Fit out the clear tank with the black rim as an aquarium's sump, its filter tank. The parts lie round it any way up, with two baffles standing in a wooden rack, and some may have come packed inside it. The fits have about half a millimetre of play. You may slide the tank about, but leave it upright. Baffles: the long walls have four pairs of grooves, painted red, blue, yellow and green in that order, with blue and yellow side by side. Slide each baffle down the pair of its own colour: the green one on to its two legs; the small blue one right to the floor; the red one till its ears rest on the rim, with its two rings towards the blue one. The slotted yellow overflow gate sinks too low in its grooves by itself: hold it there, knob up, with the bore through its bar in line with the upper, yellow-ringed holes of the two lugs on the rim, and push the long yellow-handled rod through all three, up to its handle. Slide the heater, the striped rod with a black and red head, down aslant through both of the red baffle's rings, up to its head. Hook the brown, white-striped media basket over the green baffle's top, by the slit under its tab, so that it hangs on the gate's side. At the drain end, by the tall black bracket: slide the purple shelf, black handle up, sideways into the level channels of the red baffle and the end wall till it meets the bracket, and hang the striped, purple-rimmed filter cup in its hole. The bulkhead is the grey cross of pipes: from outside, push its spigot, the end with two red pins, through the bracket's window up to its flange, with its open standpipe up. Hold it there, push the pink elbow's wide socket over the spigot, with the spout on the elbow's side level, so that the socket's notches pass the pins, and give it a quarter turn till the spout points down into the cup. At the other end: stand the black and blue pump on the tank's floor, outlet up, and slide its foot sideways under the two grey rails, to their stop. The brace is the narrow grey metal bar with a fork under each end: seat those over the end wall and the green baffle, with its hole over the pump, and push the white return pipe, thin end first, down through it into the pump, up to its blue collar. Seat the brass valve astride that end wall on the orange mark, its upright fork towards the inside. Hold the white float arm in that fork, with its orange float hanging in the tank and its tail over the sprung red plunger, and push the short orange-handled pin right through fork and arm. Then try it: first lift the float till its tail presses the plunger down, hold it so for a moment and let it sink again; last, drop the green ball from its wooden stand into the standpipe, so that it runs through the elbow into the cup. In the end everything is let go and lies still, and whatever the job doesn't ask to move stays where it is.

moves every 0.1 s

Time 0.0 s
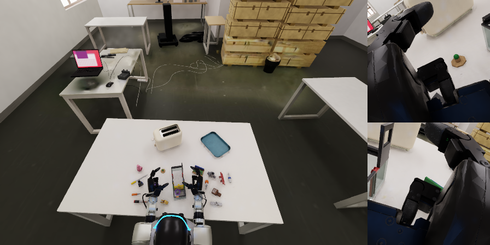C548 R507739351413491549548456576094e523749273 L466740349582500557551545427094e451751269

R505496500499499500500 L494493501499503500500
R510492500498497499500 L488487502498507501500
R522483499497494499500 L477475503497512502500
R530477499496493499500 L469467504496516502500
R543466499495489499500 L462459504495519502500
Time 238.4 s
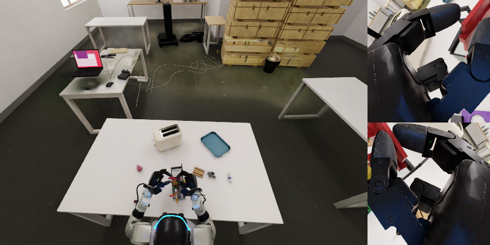C548 R491728339410537523504455589004e535746278 L479725339595531508493545411022e431744279

L507503501
L507504501
L508503502
L508503502
L505503502
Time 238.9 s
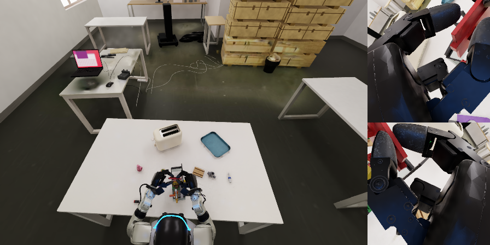C548 R491728339410537523504455589004e535746278 L483726339595531509493545411022e432745280

L502502502
L501501502
L500501502500499500479
L500501502500499500479
L500501501500499501487
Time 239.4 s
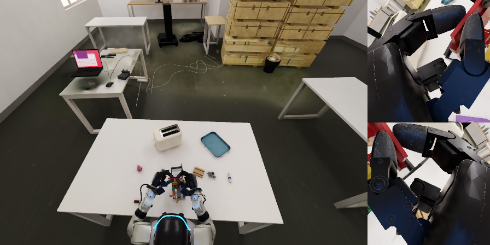C548 R491728339410537522503455589004e535746278 L483726339595531509494545411004e433745280

hold
hold
hold
hold
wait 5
R500500500500500501521
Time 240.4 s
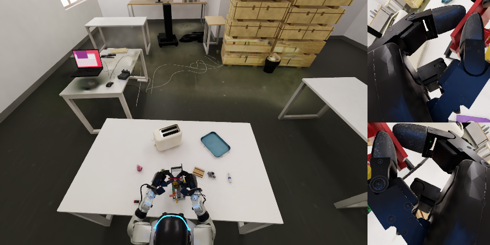C548 R491728340410537523504455589005e535747278 L483726339594531510494545411004e433745280

R500500500500500501521
R500499500500500500514
R501501500499500500510
R500502500498500500508
R500500500499500500506
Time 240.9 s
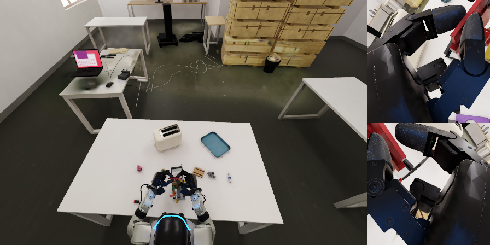C548 R491728340410537523504455589014e535747278 L483727339594532510494545411004e433745280

R500500500500500500505
R500499500500500500505
R499499499501500500505
hold
hold
hold
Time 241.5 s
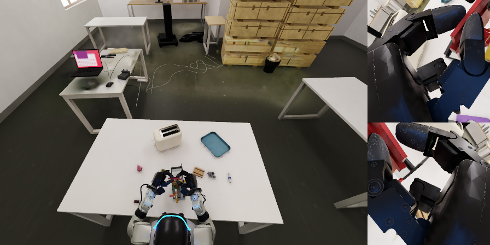C548 R491728340410537523504455589015e535747278 L483726339594532510494545411004e433745280

hold
hold
hold
R502496498 L494501505496499499499
R503491495 L488503510493498498499
R508484494498500501505 L483506519486495496499
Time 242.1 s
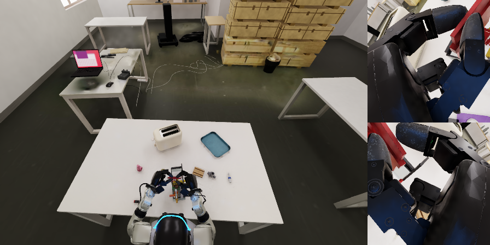C548 R491726338410537523504455589016e536746279 L481727341595531509495541409004e433744281

R513480494497500502505 L482508524482494495499
R524484503491498505510 L491508526480494495499
R532490511484497508510 L500508524480494495499
R532503523475496513508 L509509521482494495499
R527514531469495517506 L512510519483494496499
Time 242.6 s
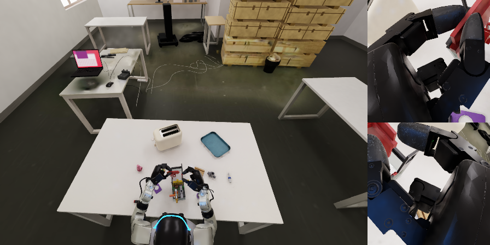C548 R501722342405530512504473596020e538744285 L480729352596527511506517402004e436742290

R518521531469494517511 L513511515485496497499
R510520528472494516511 L512510513488497498499
R505519523476495513530 L508511509491498499499
R503518521478496512528 L507511507494499499499
R502516519480496511540 L504510504496499499499
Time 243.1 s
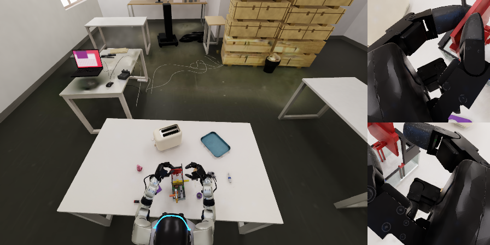C548 R505730353401512498500510599041e537740293 L483733356596526511511502401004e441742294

R502514518481496511533 L504509502
R501512516484496510536 L503507501
R501509513487497508528 L503508500
R501506510490497507526 L502505500
R500502508493498506519 L502503500
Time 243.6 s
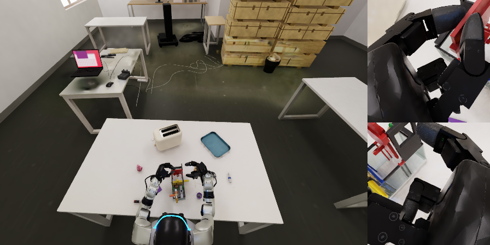C548 R506736358400501493494530595074e536736298 L484736357596525511511501401004e441742294

R501500506495498505517 L502501500
R501498505497499504513
R500497503499499503510
R500495503500499502507
R500494502501499501506
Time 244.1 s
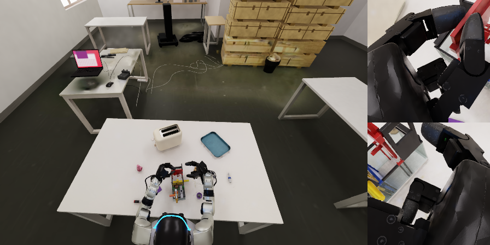C548 R506738359400497492492535593087e536735300 L484736357596525511511501401004e442743294

R500494502501499501505
R500494501501499501505
R500494501
R500495501
R500497501
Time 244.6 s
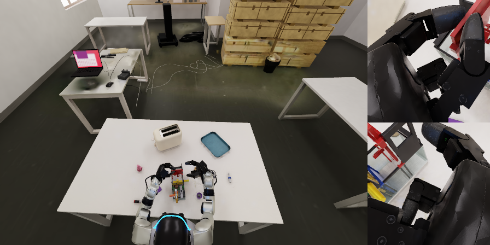C548 R506736360400496491491534594088e536734300 L484736357596525511511501401004e442743294

R500499500
hold
hold
L500503500
L500506500
L500505500
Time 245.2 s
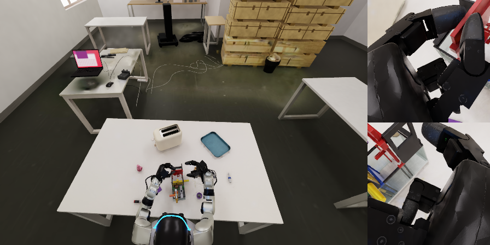C548 R506736360400496491490534593088e536734300 L484737357596525511511501401004e442743293

L500506500
L500506500
L500507500
L500507500
L500505500
